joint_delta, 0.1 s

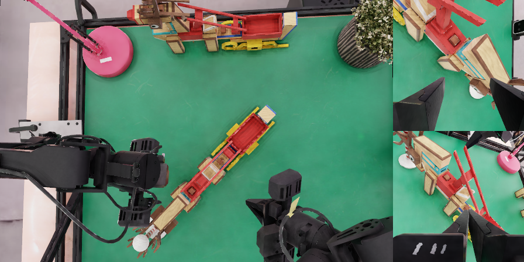R joints 27 92 77 -36 34 8, -99 -50 224, 26 71 -65, 94 -3 35, 0. L joints -4 81 63 -51 20 -11, -85 153 176, -36 -34 -87, -92 1 38, 49. Camera 13 -20 822, 5 13 -99, 0 -99 -13

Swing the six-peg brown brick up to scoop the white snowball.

R554617518667633592500 L575437399591600695501
